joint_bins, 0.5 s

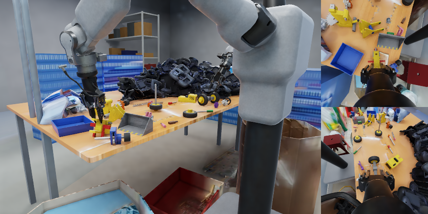R joints -135 -3 96 95 36 -10 -68, 423 -352 87, 16 51 -84, 97 -23 5, 42. L joints 97 31 -37 -85 -49 9 59, 435 469 67, 4 -17 -98, -95 -30 1, 27. Camera -249 853 295, 67 -71 -23, -73 -68 0

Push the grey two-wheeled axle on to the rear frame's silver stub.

124 117 124 123 126 133 129 121 128 128 128 128 128 128 128 1
